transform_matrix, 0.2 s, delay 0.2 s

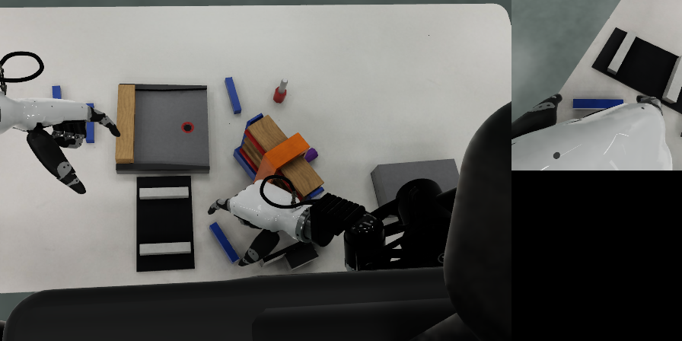R 242 90 46, -30 56 -77, 86 50 3, 88, tips -34 87 226, -23 192 197, -40 120 159, -60 125 150, -80 130 142. L 318 287 177, -45 -68 -57, 89 -38 -25, 93, tips 34 83 226, 22 197 199, 41 123 159, 61 128 151, 82 134 144. Camera 5 181 879, 39 -16 -91, -6 -99 14
right matrix: -0.405 0.864 -0.298 0.242 0.658 0.502 0.562 0.090 0.635 0.032 -0.772 0.046; gripper: 0.088; thumb: -0.034 0.087 0.226; index: -0.023 0.192 0.197; middle: -0.040 0.120 0.159; ring: -0.060 0.125 0.150; little: -0.080 0.130 0.142
left matrix: 0.047 0.891 -0.451 0.318 0.624 -0.379 -0.683 0.287 -0.780 -0.249 -0.574 0.177; gripper: 0.093; thumb: 0.034 0.083 0.226; index: 0.022 0.197 0.199; middle: 0.041 0.123 0.159; ring: 0.061 0.128 0.151; little: 0.082 0.134 0.144

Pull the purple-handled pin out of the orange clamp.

right matrix: -0.436 0.846 -0.305 0.250 0.635 0.530 0.562 0.102 0.637 0.051 -0.769 0.090; gripper: 0.093; thumb: -0.034 0.088 0.226
